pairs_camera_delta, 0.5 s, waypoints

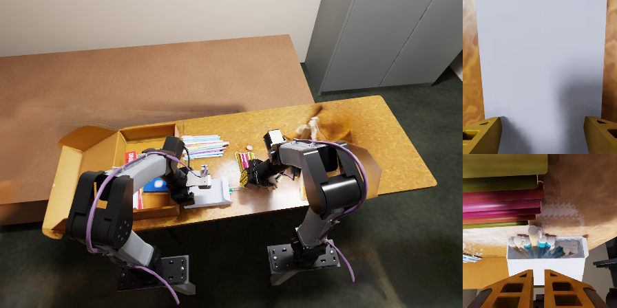R 42 101 885, -68 46 57, 10 83 -54, 4. L -136 130 883, 34 48 81, 9 84 -54, 60. Camera 854, -2 -53 -85

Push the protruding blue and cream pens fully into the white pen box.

R: position x=-3 y=+1 z=+6 rotation rx=+1.0 ry=+6.6 rz=-4.4 grip=+15 | L: position x=-2 y=+4 z=+1 rotation rx=-0.3 ry=-0.6 rz=+0.3 grip=+1
